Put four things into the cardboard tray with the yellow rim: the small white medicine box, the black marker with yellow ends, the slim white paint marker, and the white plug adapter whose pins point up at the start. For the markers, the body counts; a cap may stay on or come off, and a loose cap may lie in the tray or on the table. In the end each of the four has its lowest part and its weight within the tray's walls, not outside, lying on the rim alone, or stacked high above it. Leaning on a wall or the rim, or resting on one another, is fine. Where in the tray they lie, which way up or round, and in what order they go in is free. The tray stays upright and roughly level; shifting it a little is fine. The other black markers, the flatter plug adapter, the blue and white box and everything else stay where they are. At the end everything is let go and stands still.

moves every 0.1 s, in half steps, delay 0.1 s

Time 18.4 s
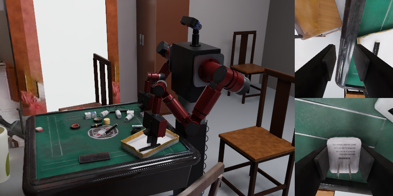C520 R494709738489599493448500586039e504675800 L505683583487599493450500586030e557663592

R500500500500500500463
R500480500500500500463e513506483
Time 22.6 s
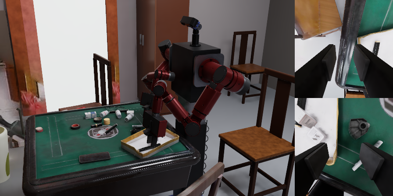C520 R499688676476595482444501583053e502648750 L505683583487599493450500586030e557663592

R479512556502566505500e531530503
R478516560499564508500e531534509
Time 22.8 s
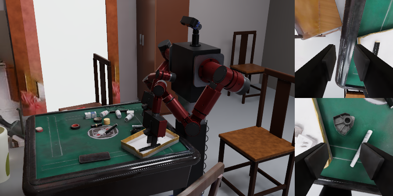C520 R496689681470595487461500592053e504650750 L505682583487599493450500586030e557663592

R484524556498554506500
R482528549498542506500
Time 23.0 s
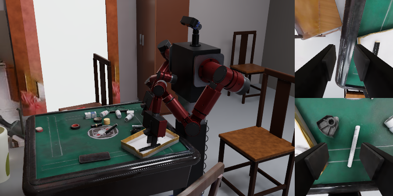C520 R494691687466594493481500598053e507653752 L505682583487599493450500586030e557663592

R487526536500522504500
R494522523501508503500
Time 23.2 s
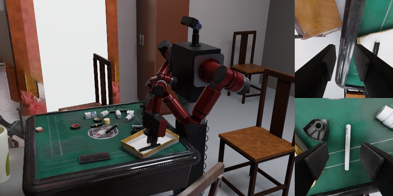C520 R493694691464593496490500600053e507656753 L505682583487599493450500586030e557663592

R496512511
R499504504
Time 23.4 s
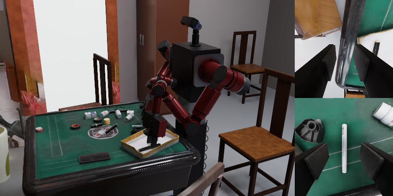C520 R492695692463593497492500600053e507657755 L505682583487599493450500586030e557663592

hold
hold
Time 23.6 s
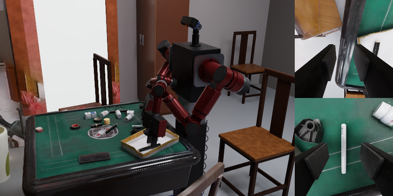C520 R492695692463593497492500600053e507657755 L505682583487599493450500586030e557663592

R498510499500500500481
R494522498499500502481
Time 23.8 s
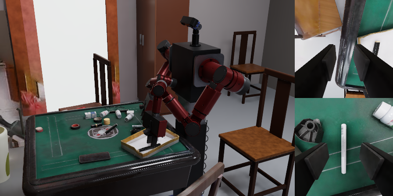C520 R492696692463593497492500600039e507657755 L505682583487599493450500586030e557663592

R489540500500500506495
R487552501499500508500
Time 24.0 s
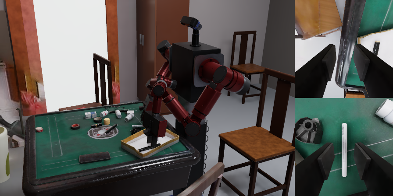C520 R491700692461592496492500600033e507659756 L505682583487599493450500586030e557663592

R487548501
R489542502
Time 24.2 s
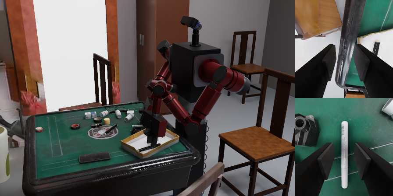C520 R489706692459591496492501600033e508660758 L505682583487599493450500586030e557663592

R493528502
R496518500
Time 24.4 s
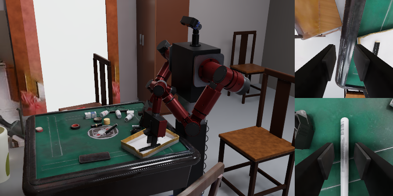C520 R489709692459591496492500600033e508661759 L505682583487599493450500586030e557663592

R498508499
hold
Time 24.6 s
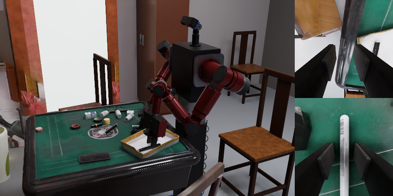C520 R489709692459591496492500600033e508661759 L505682583487599493450500586030e557663592

hold
hold
R500500500501500503467
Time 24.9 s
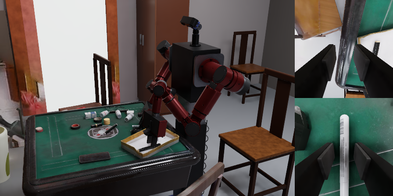C520 R489709692459591496492500600033e508661759 L505682583487599493450500586030e557663592

R500500500501500503467
R500498500500500500483
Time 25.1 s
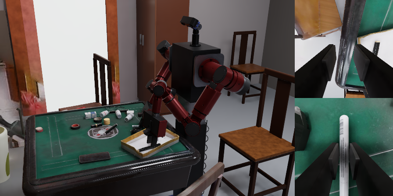C520 R489709692458591497492500600014e508661759 L505682583487599493450500586030e557663592

R500498500500500500487
R500482500500500500487
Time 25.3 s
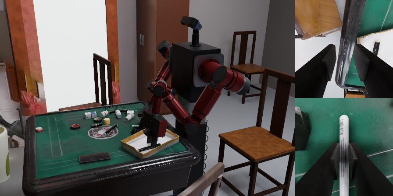C520 R489709692458591497492500600014e508661759 L505682583487599493450500586030e557663592

R500464500500500500487
R501426485496492499490
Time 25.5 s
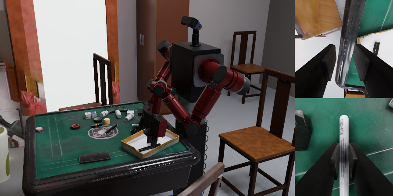C520 R489705692458591497492500600014e507660758 L505682583487599493450500586030e557663592

R501396475497486497490
R502410437491466495490
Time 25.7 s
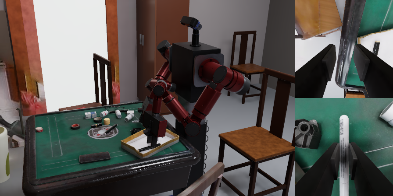C520 R489693688461592491482502598014e505655754 L505682583487599493450500586030e557663592

R504432403486446493490
R502462398482440497490
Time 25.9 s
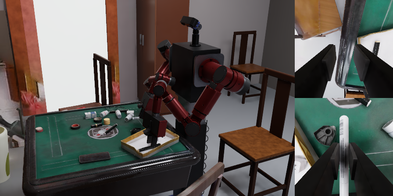C520 R490688680466592482467506594014e502652753 L505682583487599493450500586030e557663592

R502484396480438501490
R503498401479438505490
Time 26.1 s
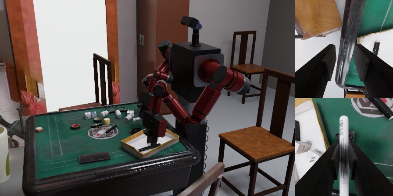C520 R491686668472590467445513582014e500650753 L505682583487599493450500586030e557663592

R502498398477440511490e496502505
R500502396477444515490e508502495
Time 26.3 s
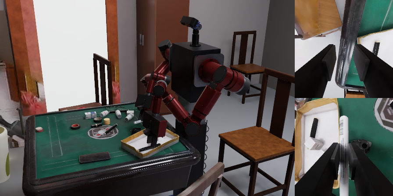C520 R491686657478585452427518566014e499649753 L505682583487599493450500586030e557663592

R507506389475448514490
R503530405483466511490
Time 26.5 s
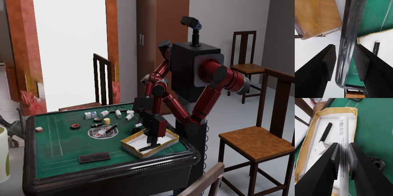C520 R492686644485579440414519547014e500648752 L505682583487599493450500586030e557663592

R500550419491482507490
R504558450497492503490
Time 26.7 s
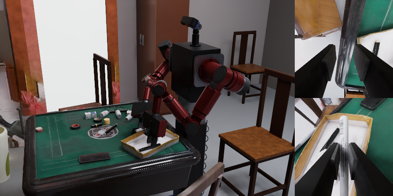C520 R491693635487576436410518540014e505647748 L505682583487599493450500586030e557663592

R503560480
R505548493
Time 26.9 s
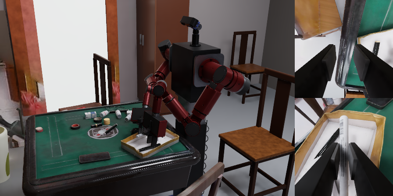C520 R492699633487576436410518540014e508647746 L505682583487599493450500586030e557663592

R503532499
R502516501
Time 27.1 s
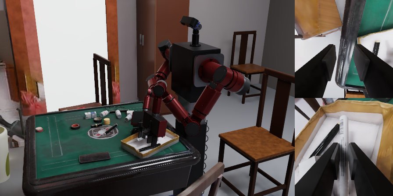C520 R492702633487576436410518540014e509647746 L505682583487599493450500586030e557663592

R502504501
hold
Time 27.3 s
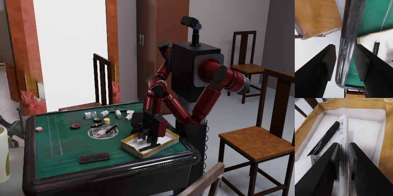C520 R492702633487576436410518539014e509648746 L505682583487599493450500586030e557663592

hold
hold
R500498500500500500516
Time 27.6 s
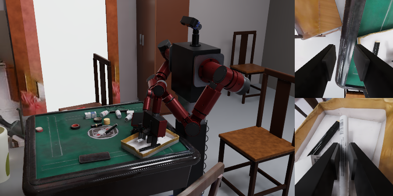C520 R492702633487576436410518539014e509648746 L505682583487599493450500586030e557663592

R500498500500500500516
R500484500500500500511
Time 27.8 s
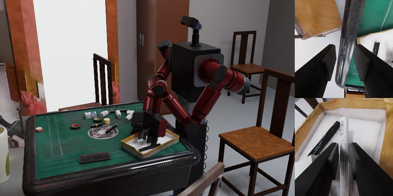C520 R492701633487576436410518539029e509647746 L505682583487599493450500586030e557663592

R498472499
R500442506
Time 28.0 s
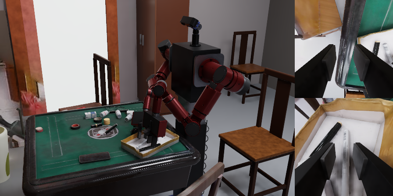C520 R492699633487576436410518539029e508647746 L505682583487599493450500586030e557663592

R501416513
R502424529
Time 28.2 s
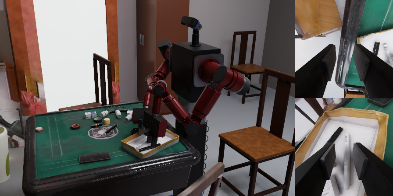C520 R493690635487576437410518540029e504646747 L505682583487599493450500586030e557663592

R507440543
R505466538
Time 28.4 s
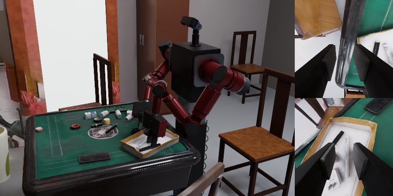C520 R494684639487576437410517539029e501646750 L505682583487599493450500586030e557663592

R503486527
R501496513
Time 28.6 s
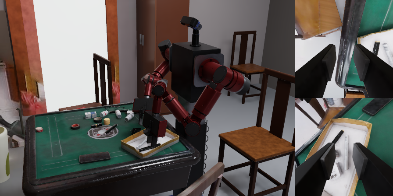C520 R494682642487576436410518539029e499648752 L505682583487599493450500586030e557663592

hold
hold
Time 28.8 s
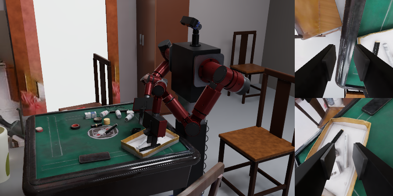C520 R494682642487576436410518539029e499648752 L505682583487599493450500586030e557663592

hold
hold
